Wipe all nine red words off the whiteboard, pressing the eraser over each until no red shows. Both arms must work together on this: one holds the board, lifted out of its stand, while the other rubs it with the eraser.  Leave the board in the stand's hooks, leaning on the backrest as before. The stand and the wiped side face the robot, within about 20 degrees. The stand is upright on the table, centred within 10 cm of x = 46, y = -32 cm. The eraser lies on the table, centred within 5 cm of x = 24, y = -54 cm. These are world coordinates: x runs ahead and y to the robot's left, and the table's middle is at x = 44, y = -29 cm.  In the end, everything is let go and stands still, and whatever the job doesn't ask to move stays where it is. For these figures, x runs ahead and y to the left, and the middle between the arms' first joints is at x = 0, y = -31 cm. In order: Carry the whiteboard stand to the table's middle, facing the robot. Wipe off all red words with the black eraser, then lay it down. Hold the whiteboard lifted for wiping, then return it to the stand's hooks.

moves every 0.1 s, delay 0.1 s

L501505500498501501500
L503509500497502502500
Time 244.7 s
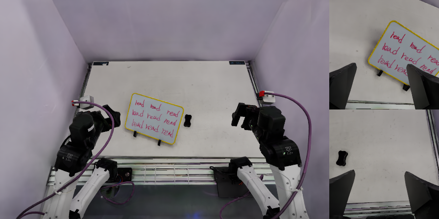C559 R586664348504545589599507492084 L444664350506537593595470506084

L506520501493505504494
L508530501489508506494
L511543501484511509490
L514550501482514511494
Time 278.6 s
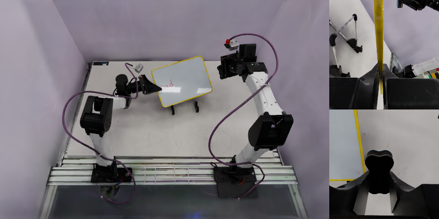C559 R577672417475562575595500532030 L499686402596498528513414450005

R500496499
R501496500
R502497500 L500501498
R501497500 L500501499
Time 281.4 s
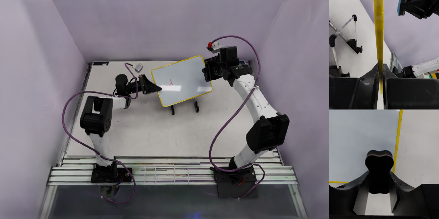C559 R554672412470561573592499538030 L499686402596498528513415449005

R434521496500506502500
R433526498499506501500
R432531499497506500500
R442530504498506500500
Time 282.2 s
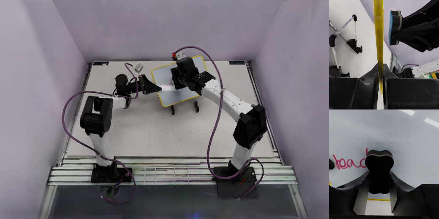C559 R518681408471561573593499537030 L499686402596498528513415449005

R468518503500503501500
R466513498
R467509496
R475510497
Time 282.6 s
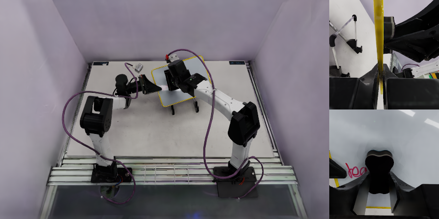C559 R510683408471560574593500537030 L499686402596498528513415449005

R482513499499503499500
R492515504498503498500
R498516507498503498500
R510517510497503497500
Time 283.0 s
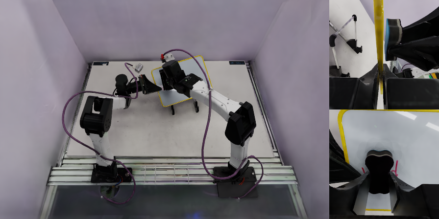C559 R505681407470558576593501536030 L499686402596498528513415449005

R520518512497502497500
R529513511497502497500
R535508508497501498500
R541496497498499498500
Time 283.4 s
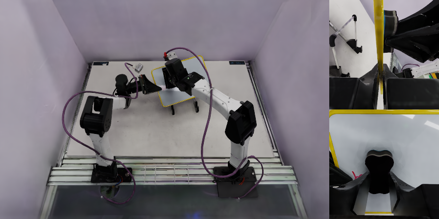C559 R510682411473559576594501533030 L499686402596498528513415449005

R544482489499497498500
R555481491499497498500
R562487497499497498500
R568502502497497497500
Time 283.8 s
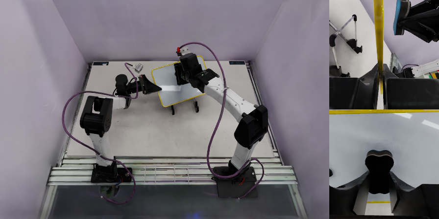C559 R525674411473557578595502532030 L499686402596498528513415450005

R569513505495496496500
R566515505494494496500
R564513504495493497500
R562509503496492498500
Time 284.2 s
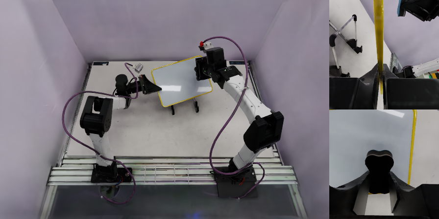C559 R550671415477558578596501527030 L499686402596498528513415450005

R561507502497492498500
R551507501497491499500
R542507501497491499500
R520506500497491500500
